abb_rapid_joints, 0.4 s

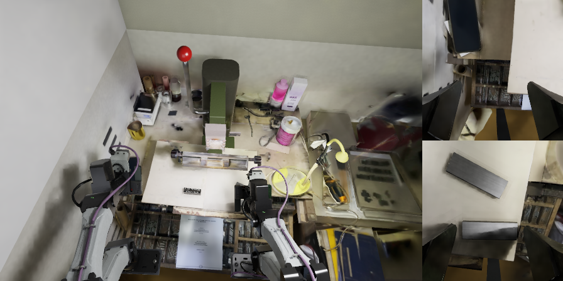R joints 9 60 16 -7 3 4, 231 -201 23, 64 4 -77, 7 -100 0, 86. L joints 14 53 33 -26 10 10, 253 268 114, 70 0 -71, 0 -100 1, 87. Camera -83 -37 947, 54 0 -84, 4 -100 2
T_ROB_R: MoveAbsJ [8.9,59.5,16.1,-7.2,3.2,3.9], vmax, fine, tool0;
T_ROB_R: g_MoveTo 85.6;
T_ROB_L: MoveAbsJ [13.7,53.2,32.8,-25.9,9.8,9.7], vmax, fine, tool0;
T_ROB_L: g_MoveTo 86.6;

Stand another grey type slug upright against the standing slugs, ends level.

T_ROB_R: MoveAbsJ [8.9,59.5,16.1,-7.5,3.2,3.9], vmax, fine, tool0;
T_ROB_R: g_MoveTo 84.2;
T_ROB_L: g_MoveTo 86.8;
